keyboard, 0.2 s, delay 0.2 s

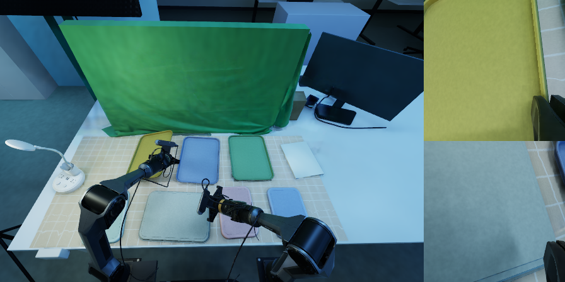R -9 795 299, -52 73 44, 29 -33 90, 0. L -220 781 514, -14 79 60, 97 22 -6, 9. Camera 870, 2 78 63, 100 -2 0

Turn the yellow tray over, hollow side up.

R> d6 f4 s9 k2 j1 L> f11 x9
